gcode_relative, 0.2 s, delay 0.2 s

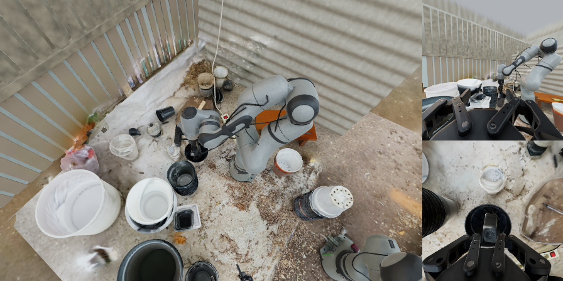R 149 -590 164, 0 0 -100, -68 -73 0, 33. L 435 -70 426, -32 -94 10, -95 32 1, 88. Camera 416 -161 1224, -31 -34 -89, -74 67 0

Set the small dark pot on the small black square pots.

T1 G91 G1 X-0.4 Y0.0 Z0.5 A0.2 B0.1 C0.0 S0.2
